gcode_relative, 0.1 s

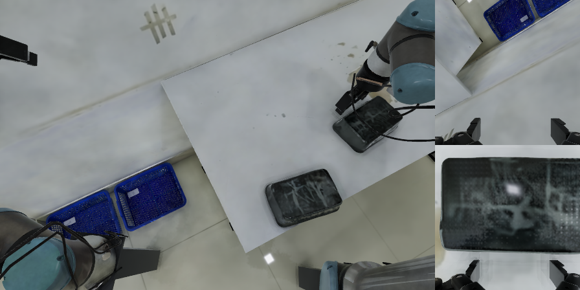R 523 -324 19, 1 0 -100, -65 76 0, 88. L 369 455 310, 47 -1 -88, 0 100 -2, 87. Camera 71 14 657, 40 7 -91, 11 -99 -3

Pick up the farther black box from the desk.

T1 G91 G1 X-4.9 Y-3.5 Z0.1 A0.0 B0.2 C0.8 S87.6
